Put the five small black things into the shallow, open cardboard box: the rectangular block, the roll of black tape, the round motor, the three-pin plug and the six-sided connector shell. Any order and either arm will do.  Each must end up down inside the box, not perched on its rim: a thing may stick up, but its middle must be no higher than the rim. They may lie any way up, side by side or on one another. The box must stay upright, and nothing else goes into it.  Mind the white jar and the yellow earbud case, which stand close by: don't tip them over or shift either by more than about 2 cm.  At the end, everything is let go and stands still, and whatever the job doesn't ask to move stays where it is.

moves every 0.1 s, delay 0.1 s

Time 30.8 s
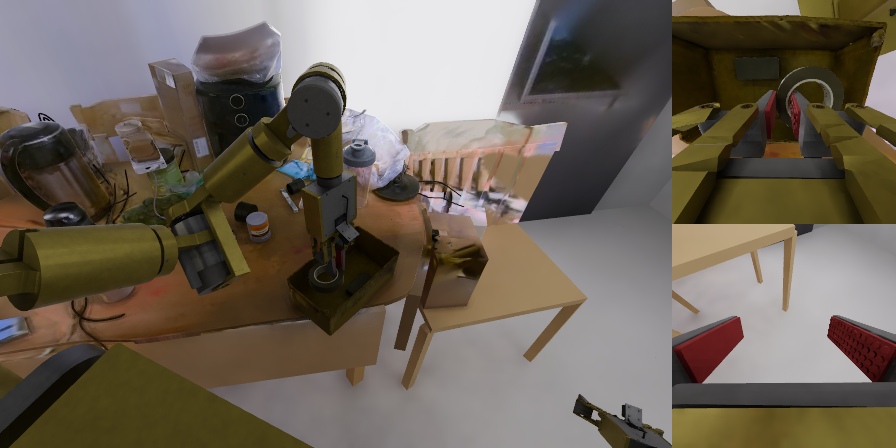C542 R657708318533569564590496457085e599647190 L501631357505600495430500428015e441592351 E524542

L498510498
L498512498500501500500
L498510498
L498510499
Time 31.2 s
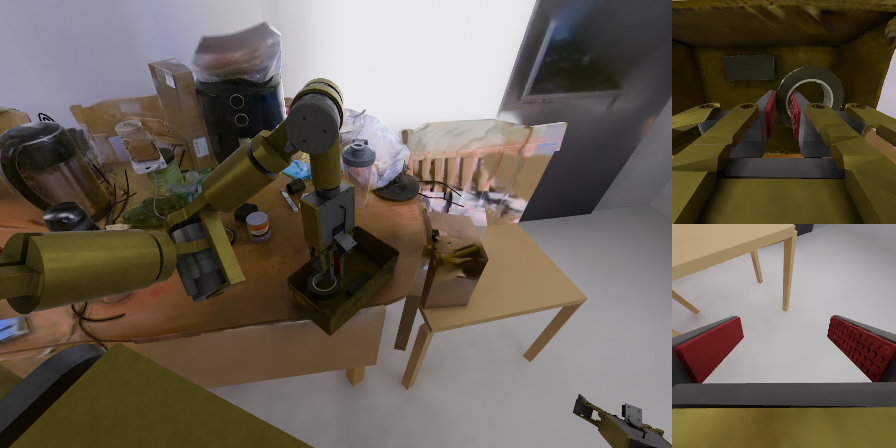C542 R657708318533569564590496457085e599647190 L500635356505600495429500429015e440595350 E524542

L499513499
L499510499
L499510500e494502501
L500513500
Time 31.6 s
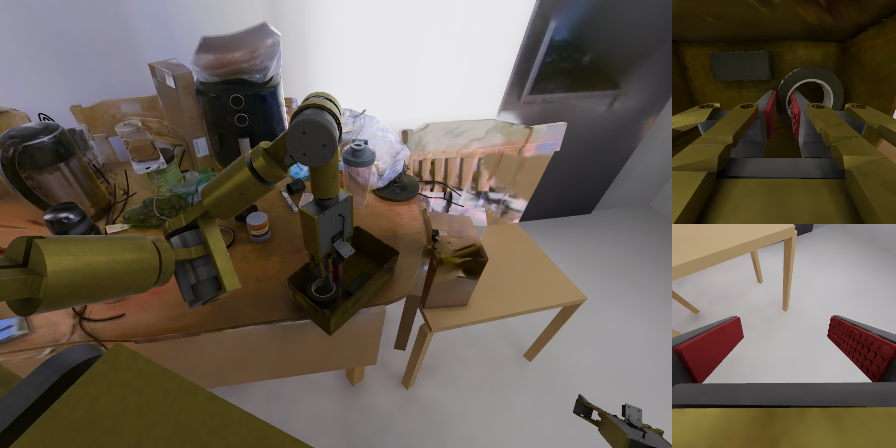C542 R657708318533569564590496457085e599647190 L500639356505600495429500429015e438598349 E524542

L499510500
L500505500
L500501500500501500514
L500500500500501500512
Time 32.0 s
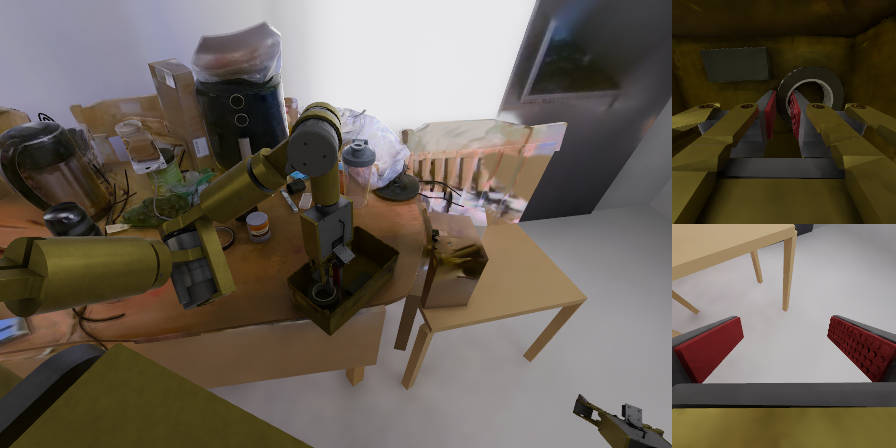C542 R657708318533569564590496457085e599647190 L500642356505600495429500429015e436599350 E524542

L500500500500500500510
hold
hold
hold
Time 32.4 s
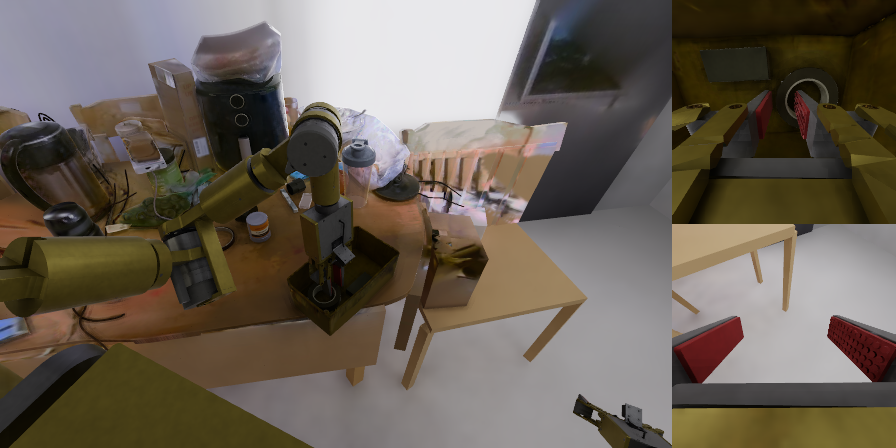C542 R657708318533569564590496457085e599647190 L500643356505600495429500430026e436599350 E524542

hold
L500494500
L500488500
L500489500
L500489500500500500530
L500487500500500500530
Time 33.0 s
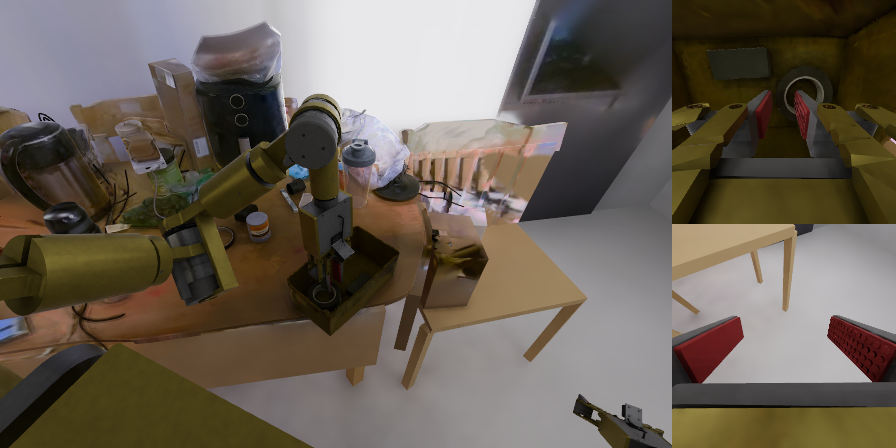C542 R657708318533569564590496457085e599647190 L499639356504600495429500430030e437597350 E524542

L501489500500500500522
L501489500
L501487500
L501489500
